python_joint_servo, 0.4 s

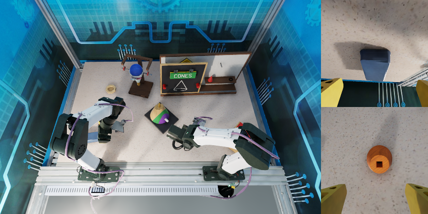R joints 59 84 40 -44 38 91, 195 -171 61, 54 -29 -79, -51 -86 -4, 67. L joints -16 92 52 -67 -25 57, 203 313 71, -11 49 -86, -98 -18 2, 84. Camera -158 -4 961, 50 0 -87, -1 -100 -1
right.servo_j([1.032, 1.458, 0.689, -0.771, 0.671, 1.587])
right.gripper.move(0.067)
left.servo_j([-0.279, 1.602, 0.908, -1.171, -0.440, 1.003])
left.gripper.move(0.084)

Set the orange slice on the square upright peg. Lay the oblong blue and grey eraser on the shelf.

right.servo_j([1.017, 1.469, 0.689, -0.786, 0.684, 1.568])
left.servo_j([-0.282, 1.554, 0.898, -1.161, -0.450, 1.027])
left.gripper.move(0.085)
